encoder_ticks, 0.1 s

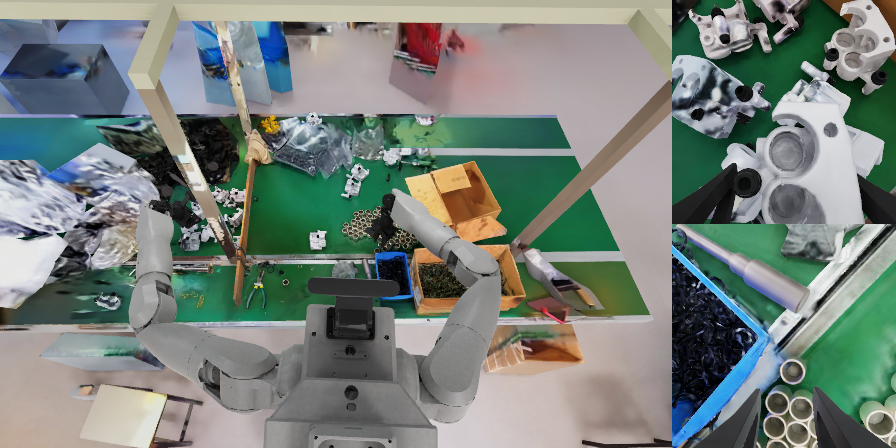R joints -68 -31 90 62 -8 15 87, 612 -149 82, -42 16 -89, 68 70 -19, 36. L joints 39 57 -35 -47 14 18 61, 678 635 127, 43 -31 -85, -64 -77 -4, 63. Camera -108 38 1422, 51 0 -86, 3 -100 2
1276,1695,3076,2749,1956,2223,3042,36,2486,2696,1654,1508,2206,2252,2747,63

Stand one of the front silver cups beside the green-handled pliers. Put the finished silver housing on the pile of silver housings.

1279,1705,3083,2726,1943,2239,3041,36,2486,2696,1654,1508,2206,2252,2747,22
